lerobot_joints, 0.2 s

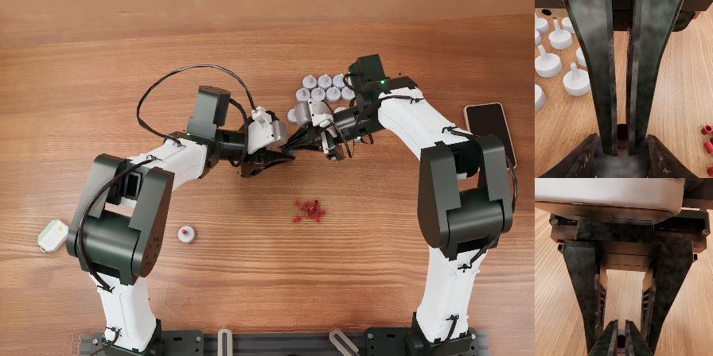R joints 12 124 85 -47 -64 -83, 369 -19 104, -14 90 -41, 99 15 -2, 7. L joints -17 118 62 3 57 45, 367 -12 75, 7 -89 -45, -99 -10 5, 31. Camera 27 9 911, 32 2 -95, -1 -100 -3
{"right_j1.pos": 12.2, "right_j2.pos": 124.3, "right_j3.pos": 85.3, "right_j4.pos": -47.1, "right_j5.pos": -64.4, "right_j6.pos": -83.3, "right_grip.pos": 8, "left_j1.pos": -17.4, "left_j2.pos": 118.2, "left_j3.pos": 61.6, "left_j4.pos": 2.5, "left_j5.pos": 57.2, "left_j6.pos": 45.1, "left_grip.pos": 34}

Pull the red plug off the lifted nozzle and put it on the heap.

{"right_j1.pos": 11.9, "right_j2.pos": 123.5, "right_j3.pos": 87.2, "right_j4.pos": -50.3, "right_j5.pos": -64.1, "right_j6.pos": -84.1, "right_grip.pos": 0, "left_j1.pos": -17.0, "left_j2.pos": 118.5, "left_j3.pos": 61.3, "left_j4.pos": 3.1, "left_j5.pos": 57.8, "left_j6.pos": 45.8, "left_grip.pos": 22}
